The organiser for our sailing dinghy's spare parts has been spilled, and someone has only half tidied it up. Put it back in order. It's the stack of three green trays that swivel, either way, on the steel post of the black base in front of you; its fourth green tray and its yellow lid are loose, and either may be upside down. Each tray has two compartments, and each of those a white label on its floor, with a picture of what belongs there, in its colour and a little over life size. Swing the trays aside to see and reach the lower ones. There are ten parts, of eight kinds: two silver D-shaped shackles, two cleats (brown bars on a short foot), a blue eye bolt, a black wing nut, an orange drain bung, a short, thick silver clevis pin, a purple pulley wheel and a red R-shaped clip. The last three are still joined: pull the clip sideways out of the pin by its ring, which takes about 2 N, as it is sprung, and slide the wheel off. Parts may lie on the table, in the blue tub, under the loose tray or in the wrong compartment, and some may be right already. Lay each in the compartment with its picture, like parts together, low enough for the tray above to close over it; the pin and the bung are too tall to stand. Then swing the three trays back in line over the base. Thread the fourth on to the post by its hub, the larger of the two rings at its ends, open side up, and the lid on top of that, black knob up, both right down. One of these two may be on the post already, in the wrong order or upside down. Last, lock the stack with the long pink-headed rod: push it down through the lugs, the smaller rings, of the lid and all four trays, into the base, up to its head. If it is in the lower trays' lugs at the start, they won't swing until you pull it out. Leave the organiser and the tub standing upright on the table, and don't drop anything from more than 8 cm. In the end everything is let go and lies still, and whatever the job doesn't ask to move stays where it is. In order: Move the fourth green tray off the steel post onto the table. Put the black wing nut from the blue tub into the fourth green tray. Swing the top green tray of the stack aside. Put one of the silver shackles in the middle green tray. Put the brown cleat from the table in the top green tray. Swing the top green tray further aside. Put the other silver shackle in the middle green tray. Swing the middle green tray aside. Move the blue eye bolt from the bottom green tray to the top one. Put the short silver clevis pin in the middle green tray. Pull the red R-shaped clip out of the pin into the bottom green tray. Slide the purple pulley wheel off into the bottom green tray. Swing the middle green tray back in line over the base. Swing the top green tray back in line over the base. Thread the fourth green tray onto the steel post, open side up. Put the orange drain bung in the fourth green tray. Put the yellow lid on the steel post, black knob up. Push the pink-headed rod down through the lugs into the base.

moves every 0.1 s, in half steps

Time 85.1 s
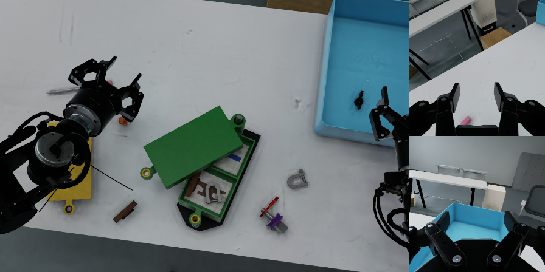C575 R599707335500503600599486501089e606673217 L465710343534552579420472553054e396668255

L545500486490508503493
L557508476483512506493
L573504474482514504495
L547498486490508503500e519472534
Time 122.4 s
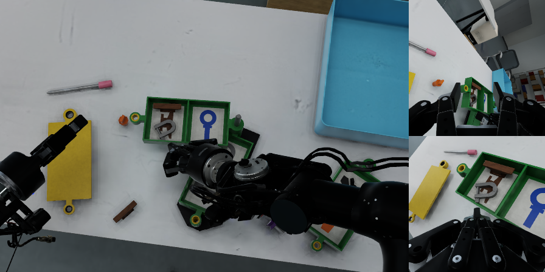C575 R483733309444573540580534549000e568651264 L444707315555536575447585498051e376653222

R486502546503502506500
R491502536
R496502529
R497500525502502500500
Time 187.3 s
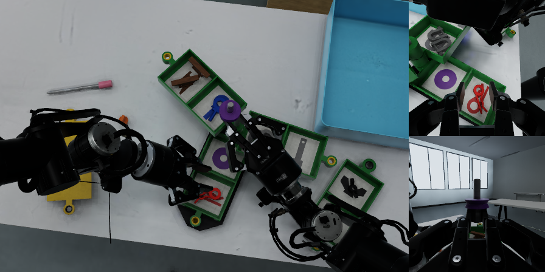C575 R512706318435481574575500566021e588678239 L504729292571570492493518598042e420638277

L476412566512480498509
L488410562512482496514
L496406563512480496510e467458480
L512406557512480496513e478464485
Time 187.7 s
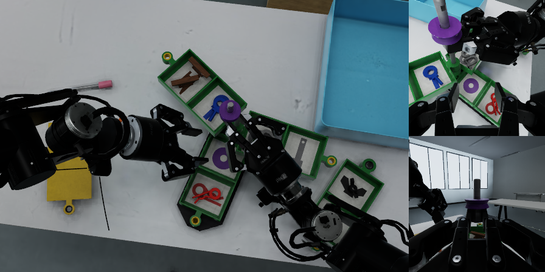C575 R512706318435481574575500566021e588678239 L502711305572569508479511597057e414628274

L525406553514480496509
L538408545514482496506
L546410542512484496500
L555414537512484496500
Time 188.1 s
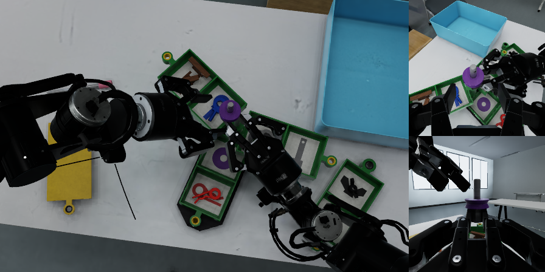C575 R512706318435481574575500566021e588678239 L509693315571566524465504593065e415621273

L561414536512484496500
L539448517508492499500
L514482502
hold
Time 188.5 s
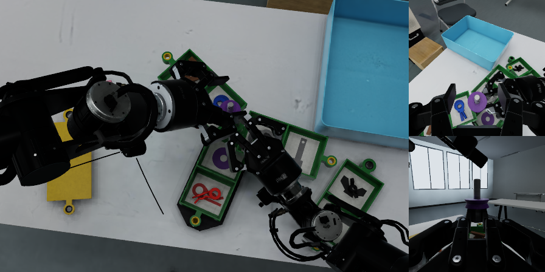C575 R512706318435481574575500566021e588678239 L516684318570564531460500591065e419618273

hold
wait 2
L500522500
L500544500
L498538498
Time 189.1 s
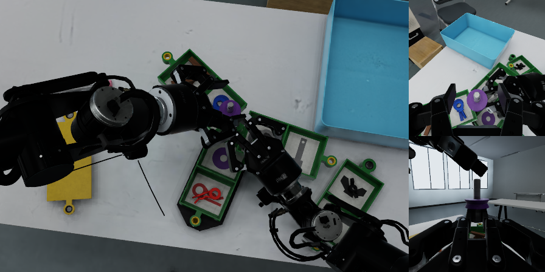C575 R512706318435481574575500566021e588678239 L516689318570564531460500592065e419620274

L500532500
L500530502500500498500
L500534500
L500526500
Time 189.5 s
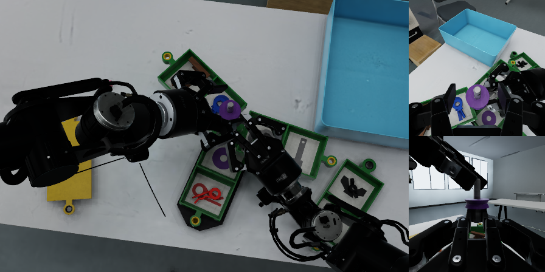C575 R512706318435481574575500566021e588678239 L516695318570564531460500592065e420623275

L500522500
L500518500
L500510500
L500510500
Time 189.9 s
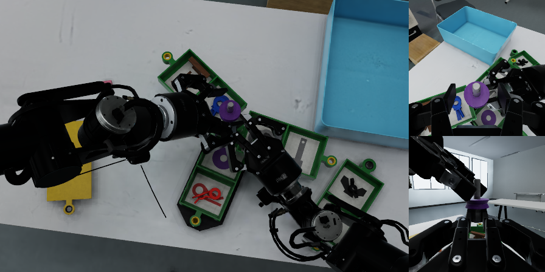C575 R512706318435481574575500566021e588678239 L516698318570564531460500592065e421625276

L500514502
L500516500
L500514500
L500508500500500500460
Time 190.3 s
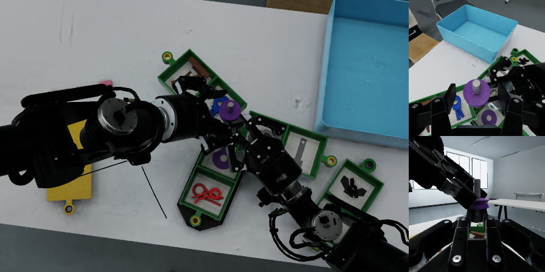C575 R512706318435481574575500566021e588678239 L516700318570564531460500592059e421626276

L500504500500500500460
L500500502500500500460
L500500502500500500462
L500500500500500500462
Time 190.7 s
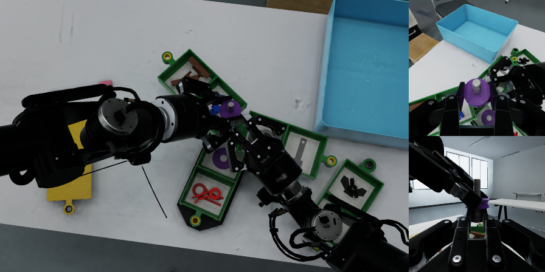C575 R512706319436481574575500566021e588678239 L516700318570564531460500592039e421626276

L500500500500500500462
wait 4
L500480500
L498460500
L500446502
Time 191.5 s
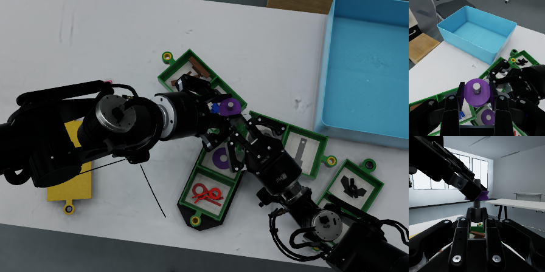C575 R512706318435481574575500566021e588678239 L515696318570564530460501592039e420624276

L500446502
L500446502
L500446502
L502466502
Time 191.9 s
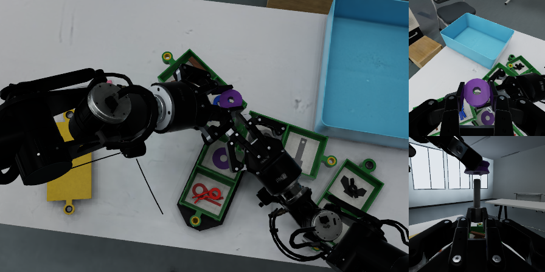C575 R512706318435481574575500566021e589678239 L515686319570564531460500592039e419619274

L502486500
hold
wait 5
R521500479
R545500460
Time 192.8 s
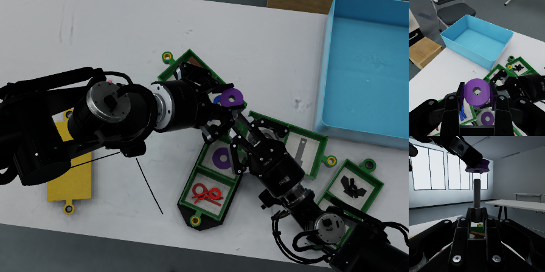C575 R514705316435480574575500566021e591678237 L516686318570564531460500592039e419619274

R553506457
R549506459e539504442 L499530490497496504490
R547504457e536508435 L497558480493492509490
R553504459 L498574470491490509490
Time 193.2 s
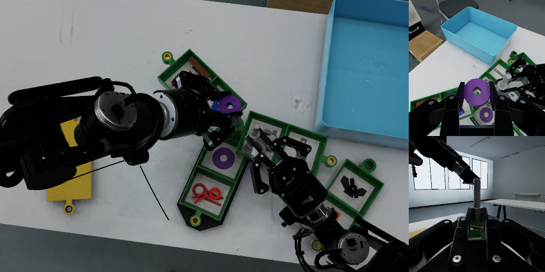C575 R524706307436481574575500566021e598678228 L515692317566567532456501590039e420620275

R535504471 L499548478495494507490
R513502488 L499550480495496507490
R499500496e499514474 L500562484497492506490
Re498518470 L499578474495492509490
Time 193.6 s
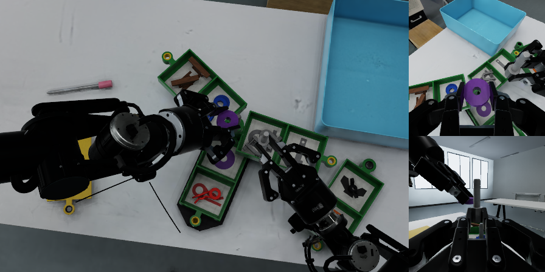C575 R527706305435481574575500566021e600678223 L514704313561571534450501587039e424624277

L501552480495496505490
L502552484495496505490
L500564486497494504490
Re495514476 L499576478495494507490e517554510
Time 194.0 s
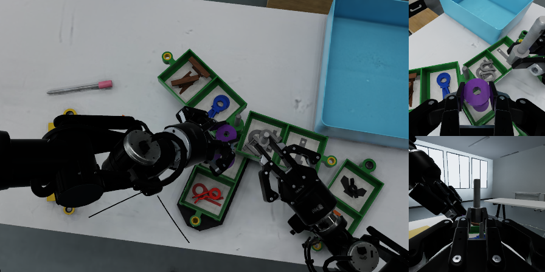C575 R527706305435481574575500566021e600679222 L514716310557575535447501585039e428631278

Re494518473 L500552486497496504490e509540507
L500552486496496503490
L498564488499494504490
L498576482495494507490
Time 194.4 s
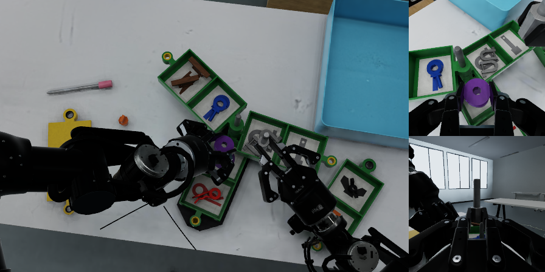C575 R527706305436481574575500566021e599681219 L513728308553577535444501583039e431639279

Re493516477 L502552486497496504490
Re492518473 L505548491
L506552497498498502490
L503554494
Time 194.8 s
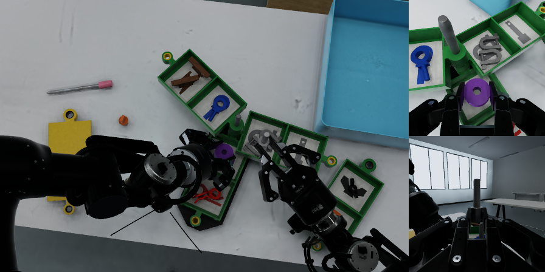C575 R527706305436481574575500566021e599682217 L514738307550579535442501581039e434646279

L505542493
L501524496
Re491514479 L504520497
Re491514479 L504520501
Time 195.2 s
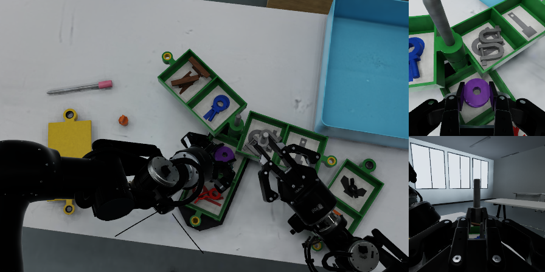C575 R527706305435481574575500566021e598683215 L514743307550579535442501581039e436650279

L504522499
L504518501e499526494
L504514499e495524495
L502514498
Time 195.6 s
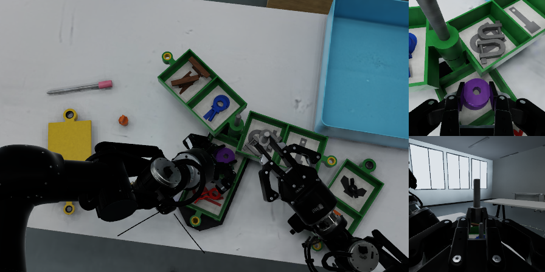C575 R527706305436481574575500566021e597684214 L515746307550579535442501581039e436653278

Re491512481 L502514500
Re489514481 L504516499
L504512499
L502506500500498500514
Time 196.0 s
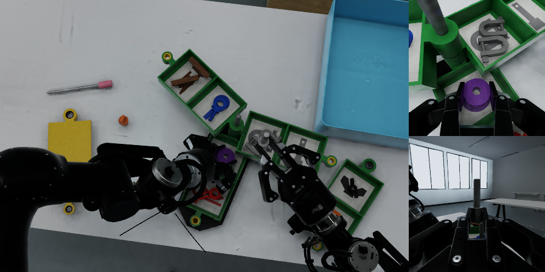C575 R527706305436481574575501566021e596686212 L515748307550579535442501581039e437655278

L502502498500500500509
L502502498500500500507
hold
hold
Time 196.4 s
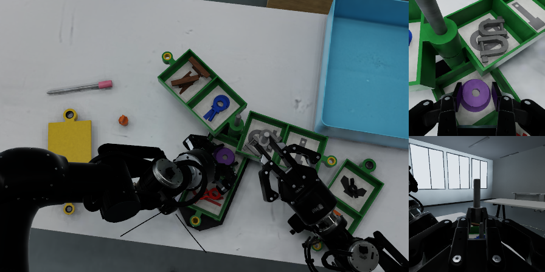C575 R527706305436481574575500566021e596686212 L515749307550579535441501581047e437655278

hold
hold
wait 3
R508506501497504490490 L496470497
R514512500493506481490 L489442493
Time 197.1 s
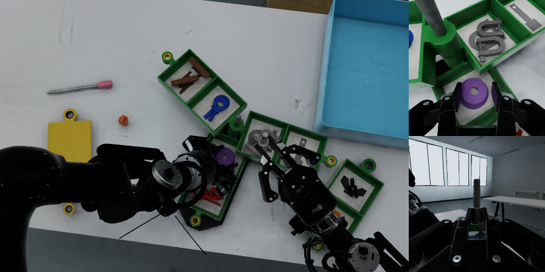C575 R528707305436486575576498565021e597685211 L515745306550579535441501581047e436653278

R520510501493508479490 L487426496
R512504500496504488490 L492454499
R516508500494506483490 L498482502
R522516501488508471490
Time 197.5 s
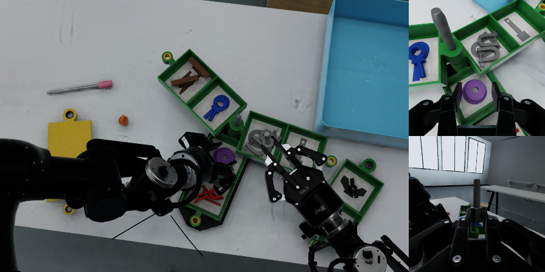C575 R531710305438499579578490561021e601681209 L514738306550579535441501581047e433648279

R528514500488508467490
R528514500490506467490
R526514501490504467490
R527514503487504465490
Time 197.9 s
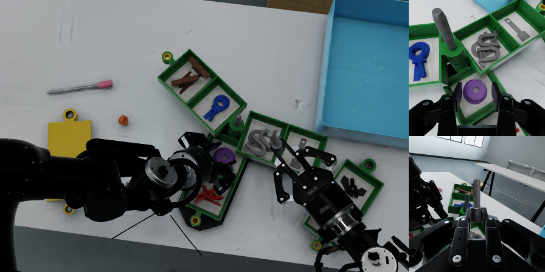C575 R536714305444522580577477560021e607674208 L514738306550579535441501581047e433648279

R527512503487504465490
R527512503488502467490
R524514501488500467490
R525512503488500467490
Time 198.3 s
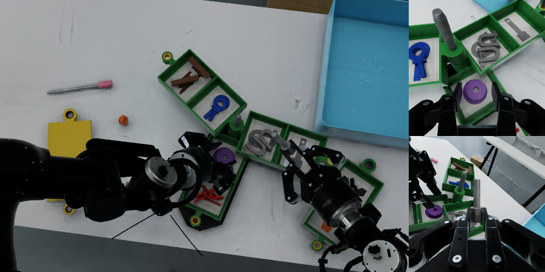C575 R542719305454544577570465562021e610668211 L514738306550579535441501581047e433648279

R525512503486498468490
R525512503486498468490
R525512503486498468490
R523512503486496468490
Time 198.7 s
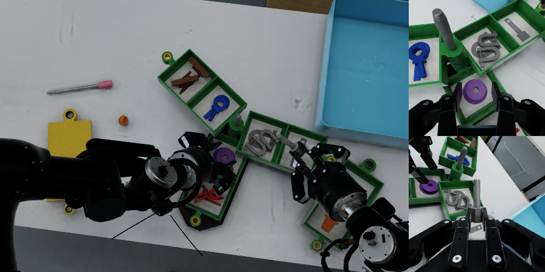C575 R548723305466563570560457567021e611664217 L514738306550579535441501581047e433648279

R523510503484494470490
R523510503484494470490
R525512507484494470490
R523514505482494470490e492424578
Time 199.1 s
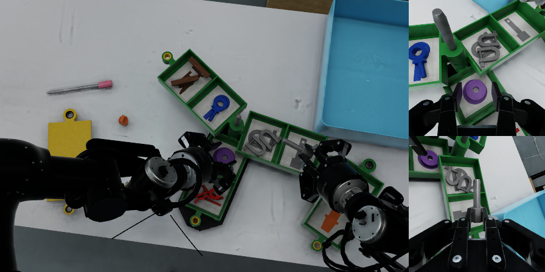C575 R552727304478578559547456576021e610659226 L514738306550579535441501581047e433648279

R525514507482492470490e484394595
R536510515483490466490
R531516520488494473490
R514526516491494481490
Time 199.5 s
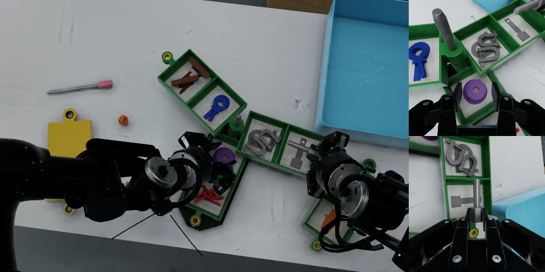C575 R558732305492588548535458584021e605644241 L514738306550579535441501581047e433648279

R511532507490496487490
R505516505495498493490
R503514506e484484518
R501516506e484486518
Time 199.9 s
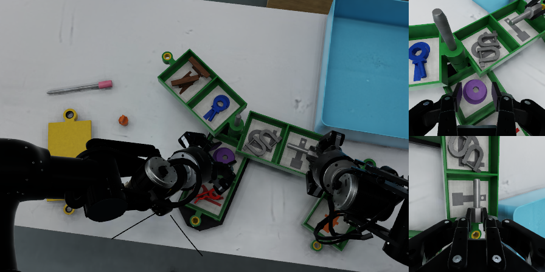C575 R559737305495590544532460586021e601643246 L514738306550579535441501581047e433648279

R501514508
R499512508
R501508504
R502510502e488484514
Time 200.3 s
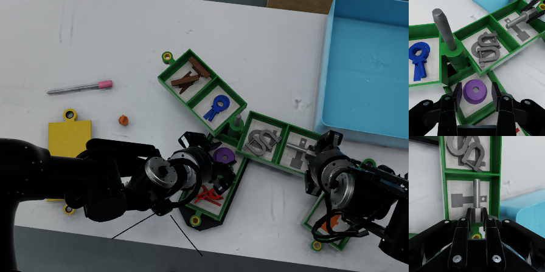C575 R558739306495590544532460586021e600643248 L514738306550579535441501581047e433648279

R503512504e484480518
R503510508
R501506506
R501502504500500500514
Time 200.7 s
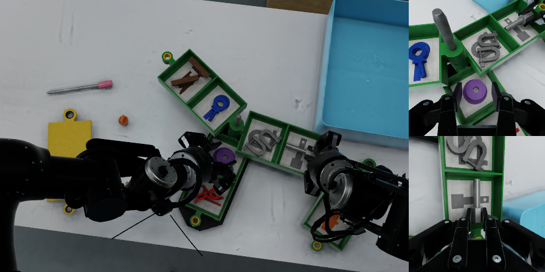C575 R559741306495590544531459586022e597641250 L514738306550579535441501581047e433648279

R500500502500500500509e495490505
R500500502502500500506e495490505
hold
hold
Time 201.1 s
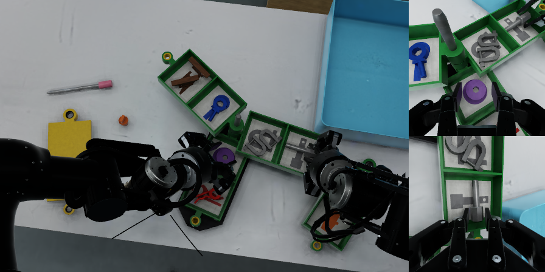C575 R559741307495589545531459585029e597640251 L514738306550579535441501581047e433648279

hold
hold
hold
hold
hold
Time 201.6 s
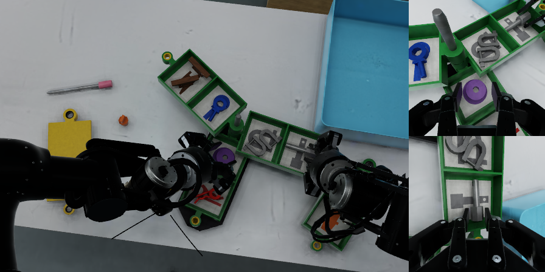C575 R559741307496589545531459585029e597639250 L514738306550579535441501581047e432646279

R500460498 L474462499498504502487
R499420496500498502500 L449424497497508506487
R494414533503490506482 L435412527499510506478
R490428564505482505482e483440506 L432420547499510504485
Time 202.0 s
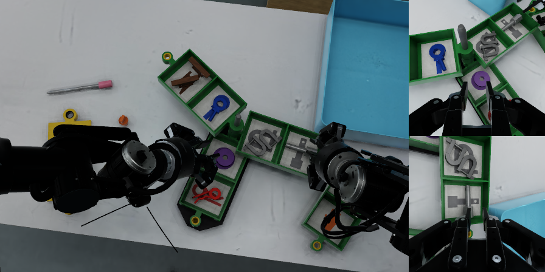C575 R557728309490589544528460587018e598632249 L504725306549582529448502585027e424636278

R493470571506482503479e470470520 L438444565501506504480
R492504564506484503487 L450466567503504504486
R491526552503486504500 L456478562501504504492
R496520531500492502500 L473486540
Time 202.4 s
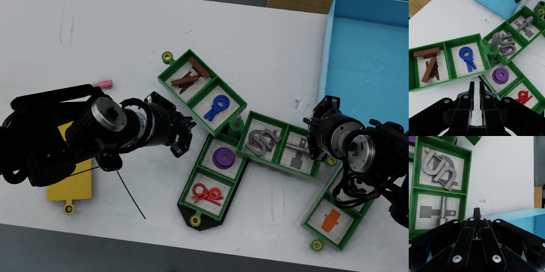C575 R555728322482587546519457588000e593631253 L495718318548583527451500587010e418629276

R498524518500496500500 L478494547501502504490
R496536519500494500500 L479502557499506504490
R497542521500494502500 L473500572499506504500
R499528510 L483502543
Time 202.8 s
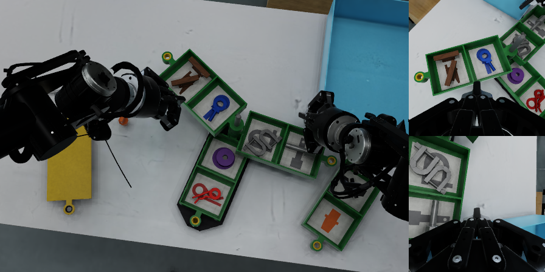C575 R554734326480587546516457589000e590636256 L490717329548585524455500589000e422630277

R502526502 L503518540499504504500
R500532500 L518534548497510506500
R500538498 L522540558499510506500
R497526480498496498500 L516526532499506504500
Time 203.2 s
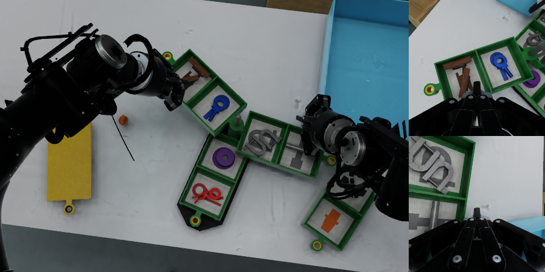C575 R554740325479587545516457589000e589639257 L493722339546586520460500592000e433636280

R497514464497492496500 L509512507
R497506444495486495500
R497502432491482495500 L498504498
R500500456494488497500 L498504498
